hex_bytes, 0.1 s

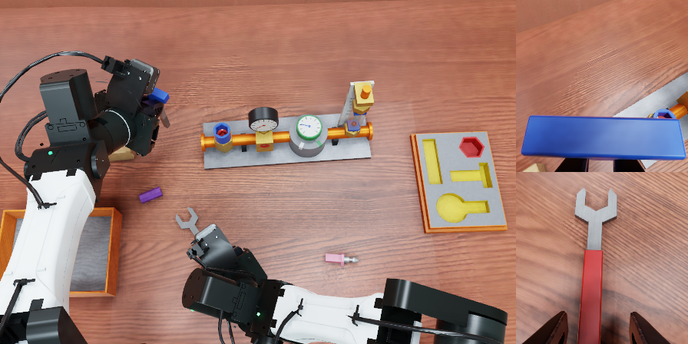R -86 864 151, -36 76 54, 81 -3 59, 37. L -185 700 377, 37 62 69, 88 1 -48, 14. Camera 896, -2 94 35, 100 2 0

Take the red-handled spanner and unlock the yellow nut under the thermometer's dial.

80380B821800800800A367BD7557DD8748047A6FFF
